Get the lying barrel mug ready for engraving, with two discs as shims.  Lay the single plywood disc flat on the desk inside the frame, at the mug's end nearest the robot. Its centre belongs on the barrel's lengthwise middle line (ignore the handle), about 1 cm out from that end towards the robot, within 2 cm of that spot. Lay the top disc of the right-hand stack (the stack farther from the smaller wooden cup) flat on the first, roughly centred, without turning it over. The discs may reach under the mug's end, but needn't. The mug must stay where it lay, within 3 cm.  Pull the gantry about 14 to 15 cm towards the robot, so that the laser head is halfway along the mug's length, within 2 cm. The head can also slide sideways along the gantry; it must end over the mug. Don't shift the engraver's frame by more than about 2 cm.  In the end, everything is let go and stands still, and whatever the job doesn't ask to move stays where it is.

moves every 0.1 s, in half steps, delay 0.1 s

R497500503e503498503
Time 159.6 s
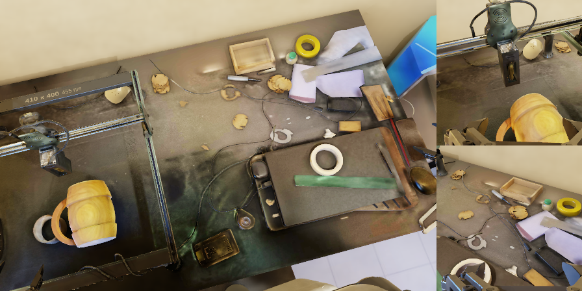C572 R630715332441561554568501573090e649687205 L388709250503559581600503494089e433680119

R488502512498496499500e507494514
R475504526496492498500e514486533
R459508541496488498500e520476548
R446512550495486498500e523468565
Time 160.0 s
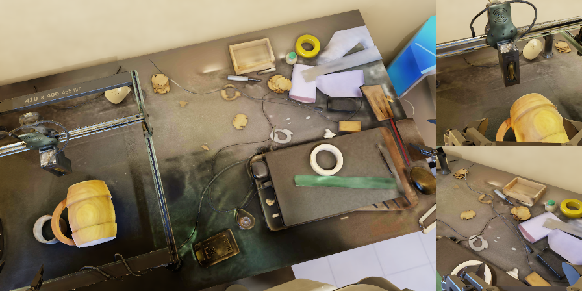C572 R627715336440561551565501576090e651685209 L388709250503559581600503494089e433680119

R433518555491482496500e525462581
R421522563489480495500e523456598
R409530566488478492500e518450611
R398538566485476489500e510444623
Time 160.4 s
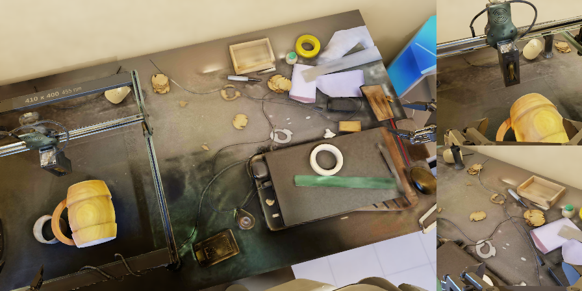C572 R613719347436566540556504583090e655678225 L388709250503559581600503494089e433680119

R389546562483474488500e498440635
R382554556484474486500e484438642
R378564550484474482500e469438646
R374572540483472479500e452440650
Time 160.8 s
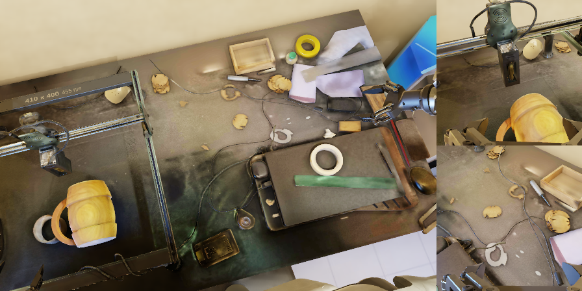C572 R592728360437574523543509590090e653666251 L388709250503559581600503494089e433680119

R371582532482472477500e436444651
R378582526486474474500e419442645
R382578523491474472500e405446637
R388580515492474470500e389452628
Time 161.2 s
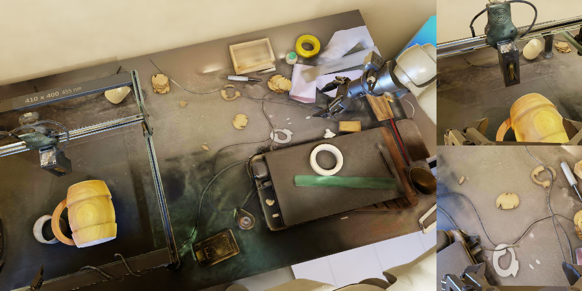C572 R567745366447585504529513595090e640655280 L388709250503559581600503494089e433680119

R394582507493474468500e376460617
R402582504497476468500e367466604
R407578502499476469500e363472589
R417572500501476470500e358480576
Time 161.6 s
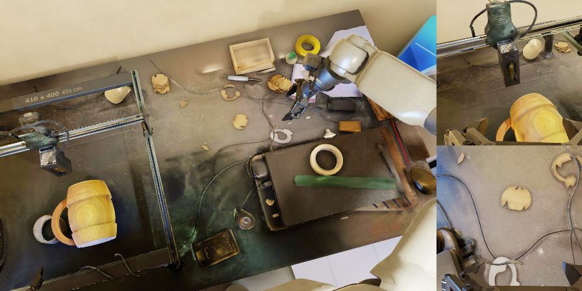C572 R547760368466594494516512598090e617647301 L388709250503559581600503494089e433680119

R420566501504476471500e361484560
R426558499505476474500e365490546
R428548498506478476500e373494533
R436542502509480480500e384496522
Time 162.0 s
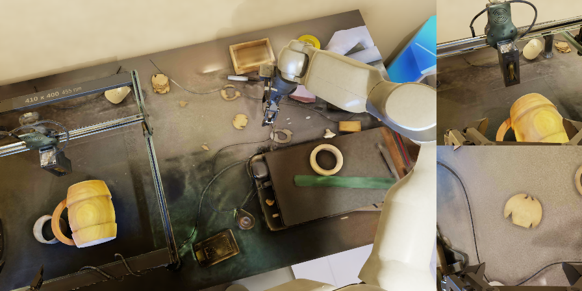C572 R533773369486599493503507600090e591644313 L388709250503559581600503494089e433680119

R441534500508482482500e398498513
R450528499507484485500e411500508
R458520501507488490500e428502503
R471514502506492492500e450502499
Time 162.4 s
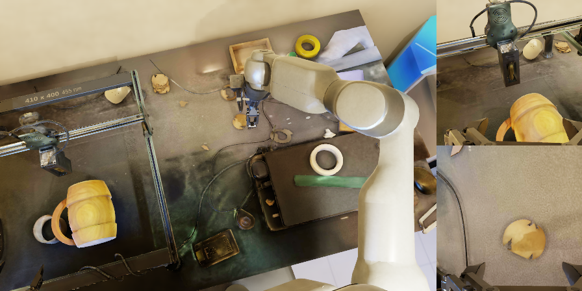C572 R522779369497600498492502600090e572644316 L388709250503559581600503494089e433680119

R482508501504494495500e470502499
R494504499e487502501
R500502500
hold
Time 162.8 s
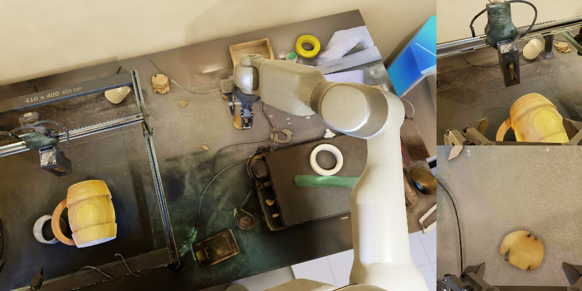C572 R519780370500600500489500599090e566644316 L388709250503559581600503494089e433680119

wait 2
R498506499500502500494
R496510498500502500494
R496514498498502499488
R496512498498502499488
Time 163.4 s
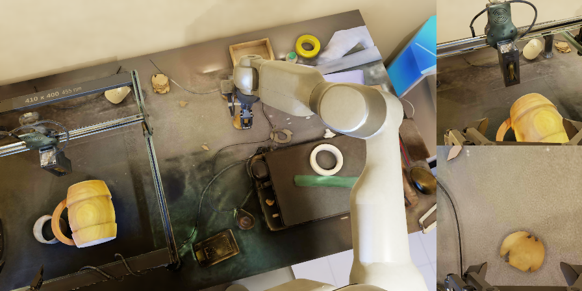C572 R519781370500600500490500599084e566645316 L388709250503559581600503494089e433680119

R496512498500500500488
R496512498500500500493
R496514498e485502500
R495514498e483502499
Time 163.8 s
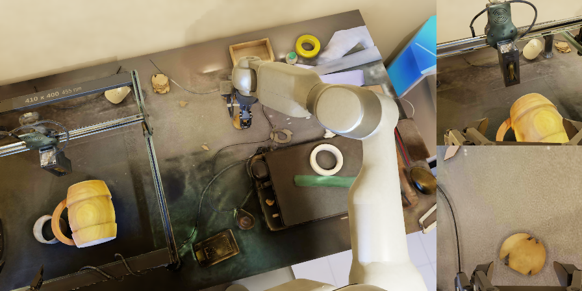C572 R518783370500600500490500600072e565647316 L388709250503559581600503494089e433680119

R500512500501502498500
R498512499
R498514499
R497514497
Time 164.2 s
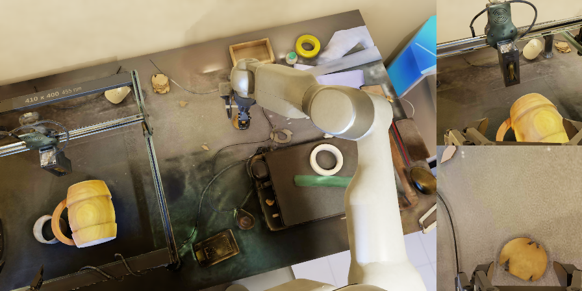C572 R517786369500600500491500600071e562648316 L388709250503559581600503494089e433680119

R496514498500502500500
R496512498
R496508498
R498506499
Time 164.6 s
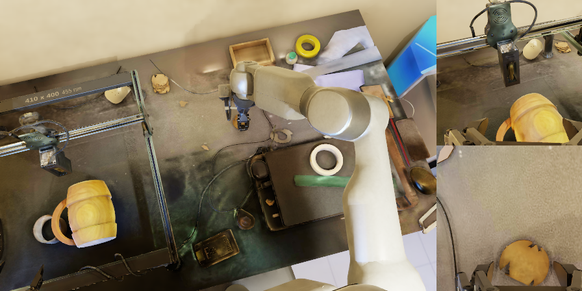C572 R517788369500600500492500600071e561650316 L388709250503559581600503494089e433680119

R498504499
R498504499
R498504499
R498506499
